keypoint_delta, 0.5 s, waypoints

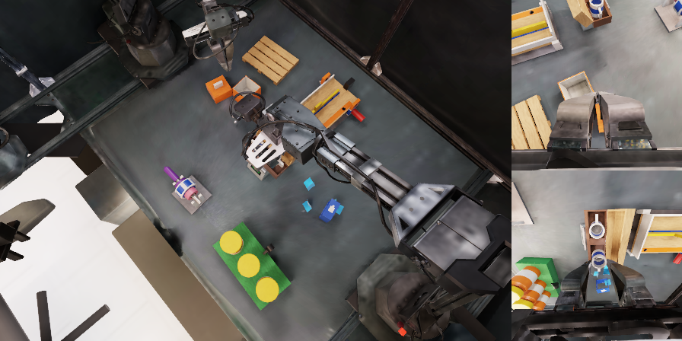R 41 687 247, 0 100 0, 74 0 68, 26. L -77 653 472, 21 82 -53, -92 -1 -38, 0. Camera 793, -1 96 29, 100 1 0

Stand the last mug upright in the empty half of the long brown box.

R497503498522499519483499483 L500500500
